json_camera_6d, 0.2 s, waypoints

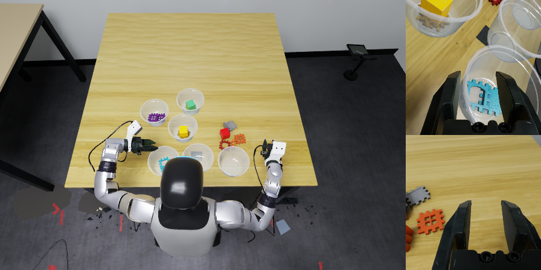R 290 29 1000, 9 -73 68, 99 11 -2, 29. L -212 46 995, 82 4 57, 47 52 -72, 36. Camera 1028, 1 -46 -89
{"right": {"position": [0.290, 0.029, 1.000], "rotation": [0.060, -0.680, -0.731, 0.994, 0.106, -0.017], "gripper": 0.029}, "left": {"position": [-0.212, 0.046, 0.995], "rotation": [0.325, -0.856, -0.403, 0.470, 0.516, -0.716], "gripper": 0.036}}

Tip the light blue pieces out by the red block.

{"right": {"position": [0.292, 0.031, 1.000], "rotation": [0.048, -0.681, -0.731, 0.994, 0.102, -0.029], "gripper": 0.030}, "left": {"position": [-0.211, 0.046, 0.995], "rotation": [0.326, -0.855, -0.403, 0.468, 0.516, -0.717], "gripper": 0.036}}
